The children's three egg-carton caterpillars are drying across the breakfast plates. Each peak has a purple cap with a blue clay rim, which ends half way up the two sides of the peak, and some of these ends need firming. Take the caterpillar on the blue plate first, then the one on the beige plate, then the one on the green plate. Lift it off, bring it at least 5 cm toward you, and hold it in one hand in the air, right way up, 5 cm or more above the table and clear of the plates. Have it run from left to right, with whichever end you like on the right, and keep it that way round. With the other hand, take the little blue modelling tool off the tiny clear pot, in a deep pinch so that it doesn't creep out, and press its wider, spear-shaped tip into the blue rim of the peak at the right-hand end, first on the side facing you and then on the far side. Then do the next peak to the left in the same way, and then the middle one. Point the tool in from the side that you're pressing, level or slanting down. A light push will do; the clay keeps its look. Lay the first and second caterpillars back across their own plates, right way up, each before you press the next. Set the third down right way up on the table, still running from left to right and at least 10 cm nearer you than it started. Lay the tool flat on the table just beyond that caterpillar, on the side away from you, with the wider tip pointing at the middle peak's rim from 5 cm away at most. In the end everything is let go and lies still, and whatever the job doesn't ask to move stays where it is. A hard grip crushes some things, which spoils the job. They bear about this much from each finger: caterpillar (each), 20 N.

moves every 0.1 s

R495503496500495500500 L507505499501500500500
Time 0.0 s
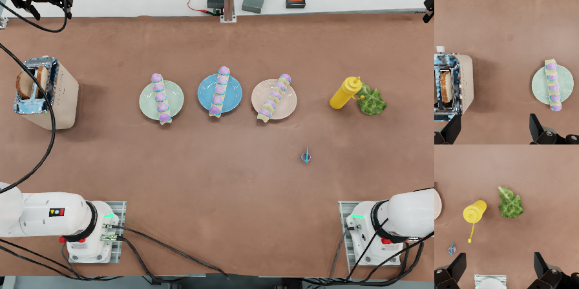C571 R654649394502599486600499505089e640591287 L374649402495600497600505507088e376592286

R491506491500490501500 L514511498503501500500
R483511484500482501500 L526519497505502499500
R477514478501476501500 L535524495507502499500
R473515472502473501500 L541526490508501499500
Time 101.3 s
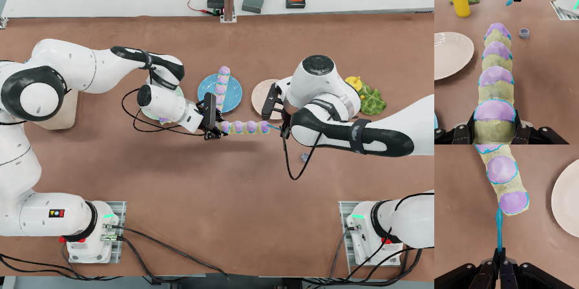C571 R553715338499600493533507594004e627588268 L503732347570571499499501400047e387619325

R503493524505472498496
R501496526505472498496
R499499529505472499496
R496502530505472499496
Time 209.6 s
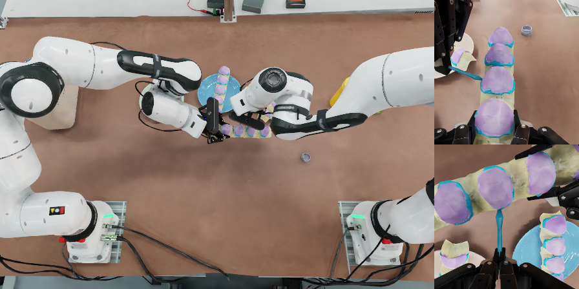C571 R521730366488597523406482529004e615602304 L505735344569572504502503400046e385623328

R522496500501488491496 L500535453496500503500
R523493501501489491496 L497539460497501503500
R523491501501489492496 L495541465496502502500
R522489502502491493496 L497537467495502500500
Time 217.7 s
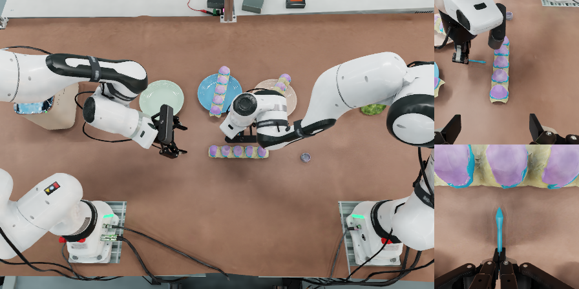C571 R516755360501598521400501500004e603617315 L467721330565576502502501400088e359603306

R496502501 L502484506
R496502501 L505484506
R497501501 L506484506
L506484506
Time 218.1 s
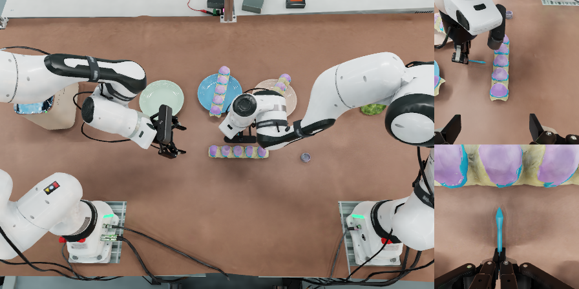C571 R515756360501598522400500501004e603617316 L466720330565576502502501400088e358603305

L506485507
L505487507
L504490507
L503492506
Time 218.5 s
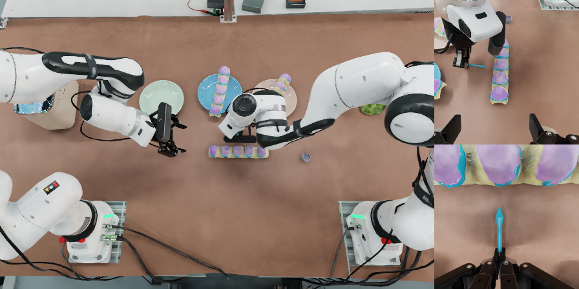C571 R515756360500598522400500502004e602618316 L467718331566575501502500400088e359602305

L503495505
L503497503
L502499502
hold
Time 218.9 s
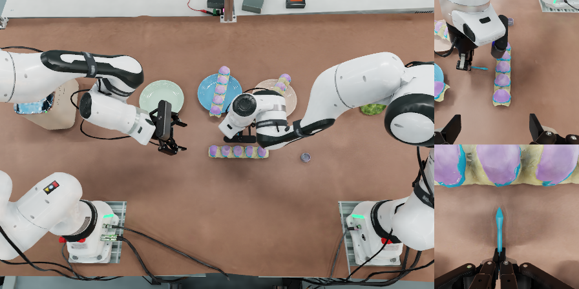C571 R515756360500598522400500502004e602618316 L467717332567574502502501400088e359602304

hold
hold
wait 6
R501500500500500500526
R501500500500500500526
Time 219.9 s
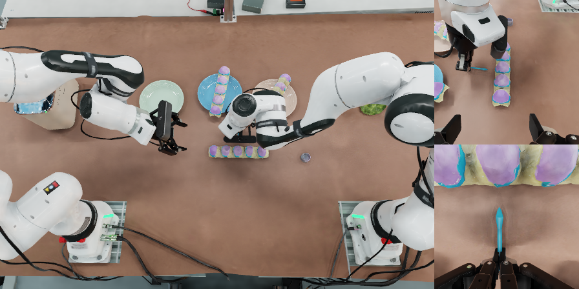C571 R515756360500598522400500501010e602618316 L468717332567574502502501400088e359602304

R501500500500500500526
R501500500500500500514
hold
hold
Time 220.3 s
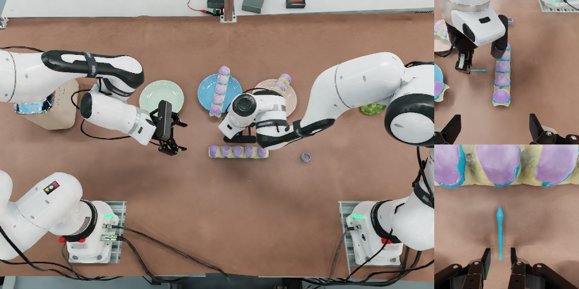C571 R515755360500598522400500501030e603617315 L467717332567574502502501400088e359602305

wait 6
R502487500
R502474500
R507453500
R514436499
R526426497
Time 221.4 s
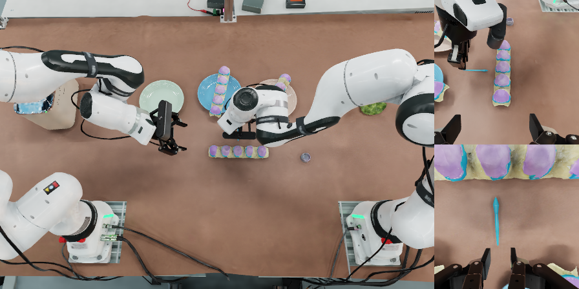C571 R514745361498597522400497502030e606613313 L467717332567574502502501400088e359602305

R536424495500499497500
R539434493500499497500
R538444492500499497500
R529465492499499497500
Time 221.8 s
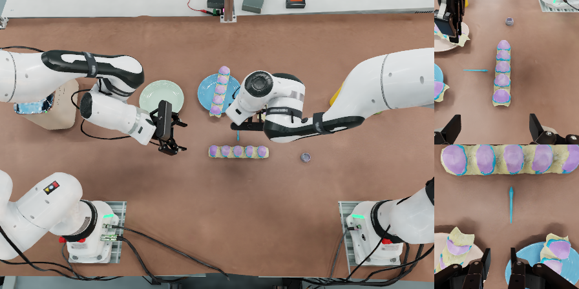C571 R520728362498597523400498502030e614602303 L467717332567574502502501400088e359602305

R520481493499499497500
R512492493498499498500
R507497493497499498500
R505497495497499499500
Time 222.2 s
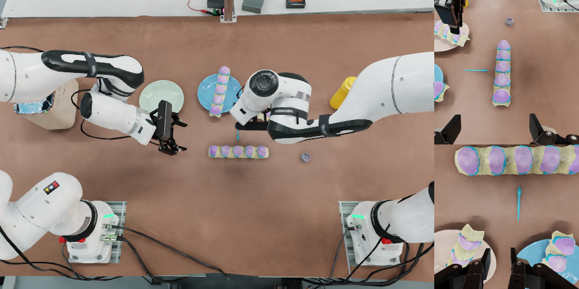C571 R524724361500597524400499502030e616599299 L467717332567574502502501400088e359602305

R504496496
R503495497
R503495498
R502496499
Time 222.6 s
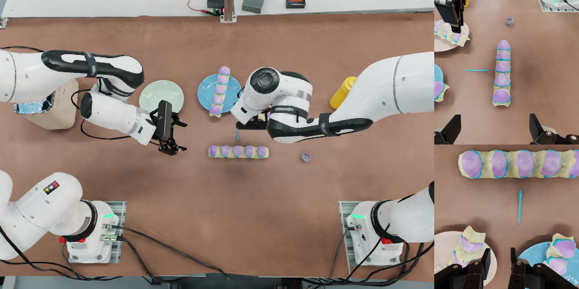C571 R525723360500598522400500501030e616599298 L467717332567574502502501400088e359602305

R502497499
hold
hold
hold
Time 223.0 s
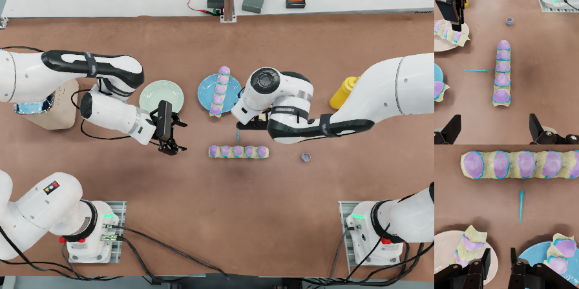C571 R525723360500598522400500501030e617598297 L467717332567574502502500400088e359602305

hold
hold
hold
hold
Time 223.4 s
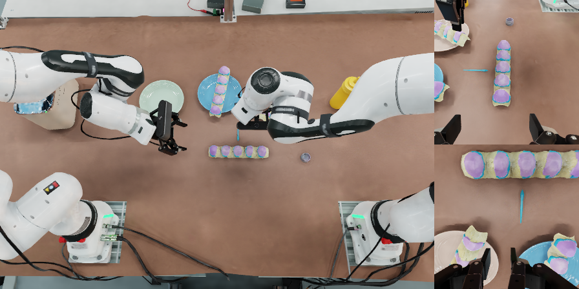C571 R525723360501598522400500501030e617598297 L467717332567574502502500400088e359602305

hold
hold
hold
hold
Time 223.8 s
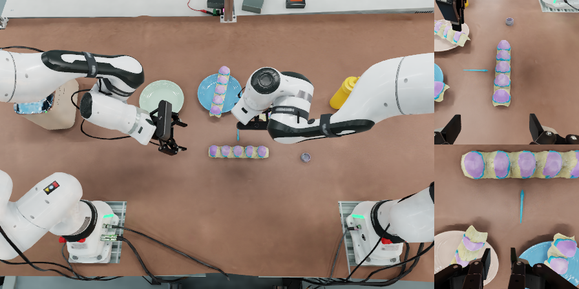C571 R525723360501598522400500501030e617598297 L467717332567574502502500400088e359602305

hold
hold
hold
hold
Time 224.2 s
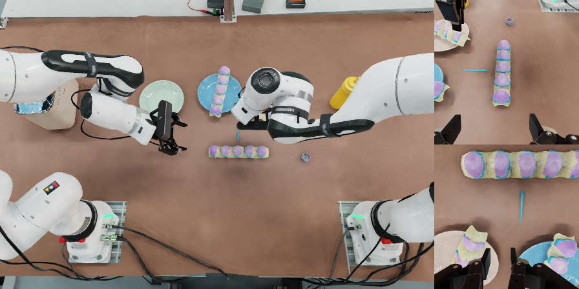C571 R525723360501598522400500501030e617598297 L467717332567574502502500400088e359602305

done
